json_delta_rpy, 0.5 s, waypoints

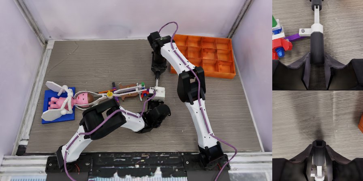R 479 -120 34, 23 -4 -97, -13 -99 1, 24. L 322 -100 27, 96 -13 -25, -13 -99 0, 24. Camera -162 -9 962, 49 1 -87, -1 -100 -2

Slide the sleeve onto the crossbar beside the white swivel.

{"right": {"position": {"x": 10.0, "y": -0.1, "z": -4.0}, "rotation": {"roll": 0.1, "pitch": -2.4, "yaw": -1.2}, "grip": 0.21}, "left": {"position": {"x": -1.4, "y": 0.0, "z": -2.0}, "rotation": {"roll": 0.5, "pitch": 0.4, "yaw": -0.7}, "grip": 0.23}}
